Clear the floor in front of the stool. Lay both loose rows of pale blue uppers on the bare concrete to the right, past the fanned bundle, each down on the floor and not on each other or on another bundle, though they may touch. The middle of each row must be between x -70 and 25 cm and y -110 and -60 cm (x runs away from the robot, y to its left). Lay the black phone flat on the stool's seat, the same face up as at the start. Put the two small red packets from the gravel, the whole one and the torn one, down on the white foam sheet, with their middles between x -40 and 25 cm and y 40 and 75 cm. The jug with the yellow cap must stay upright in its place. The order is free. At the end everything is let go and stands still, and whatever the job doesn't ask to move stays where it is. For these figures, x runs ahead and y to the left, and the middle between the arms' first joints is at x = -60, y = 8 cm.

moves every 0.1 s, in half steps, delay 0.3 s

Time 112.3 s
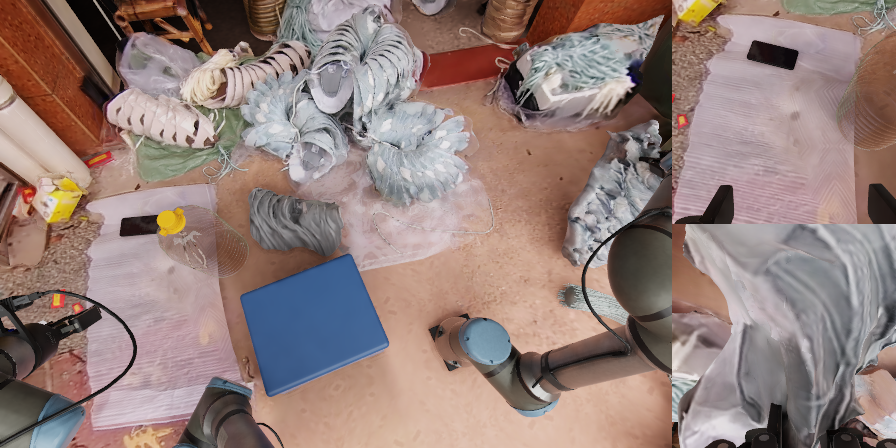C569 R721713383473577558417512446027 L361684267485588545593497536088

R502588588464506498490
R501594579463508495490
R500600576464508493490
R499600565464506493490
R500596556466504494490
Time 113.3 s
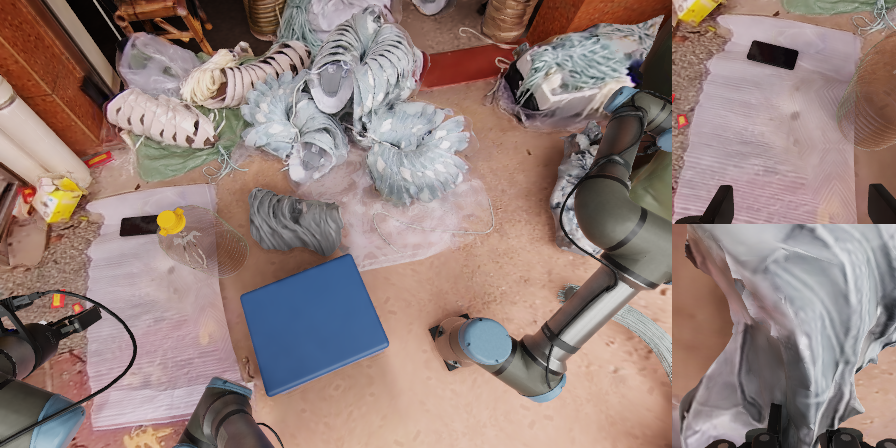C569 R721750417480597514414489450026 L361684267485588545593497536088

R499548517491500501490
R497528507
R499516502
R498508499500500500540
R498504499500500500540
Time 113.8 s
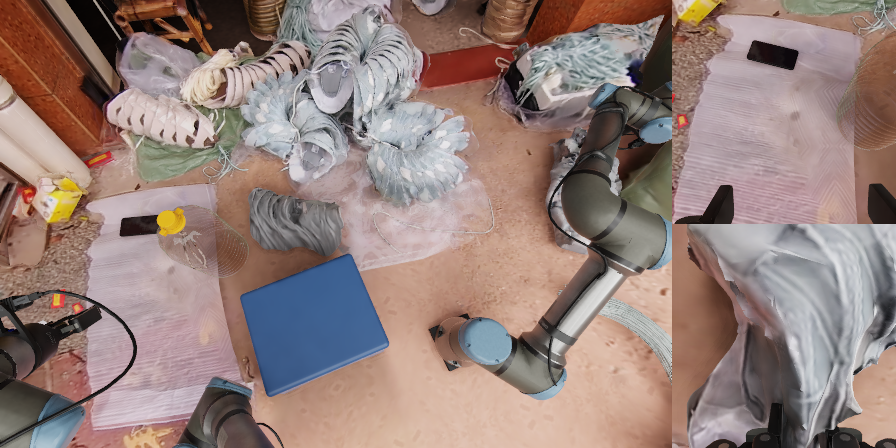C569 R721762422481598504414485452026 L361684267485588545593497536088

R498504499500500500540
R498500499499500502540
R498500499500500500534
R500500500500500500522
R501506498498500499509
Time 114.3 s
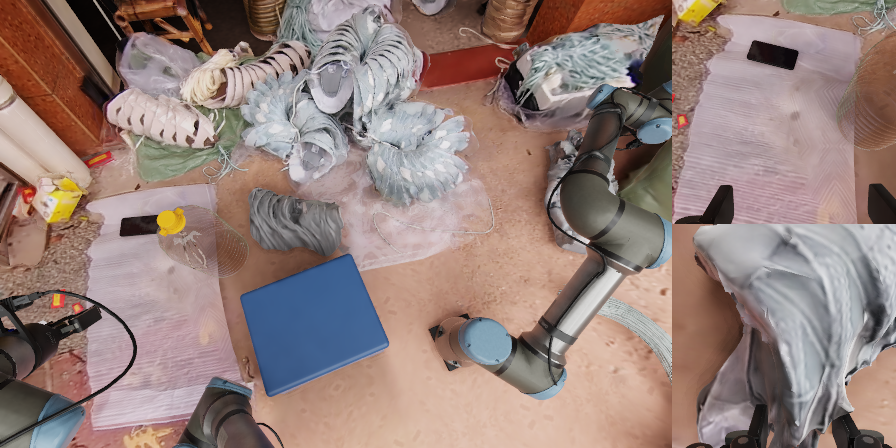C569 R721763422481598503414485452052 L361684267485588545593497536088

hold
R498504499
R498504499
hold
hold
